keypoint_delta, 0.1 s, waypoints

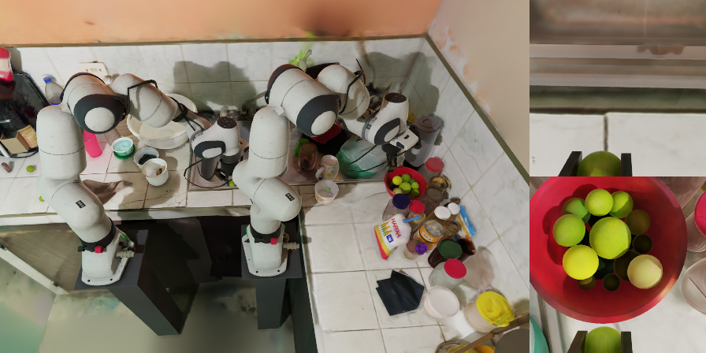R 513 997 842, 24 97 -4, -13 -1 -99, 24. L -141 1111 848, -1 100 1, 100 1 6, 28. Camera 1189, 0 78 62, 100 0 0

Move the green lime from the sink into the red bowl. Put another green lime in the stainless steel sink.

R517511505497500476504501523 L512508504475499495531500499
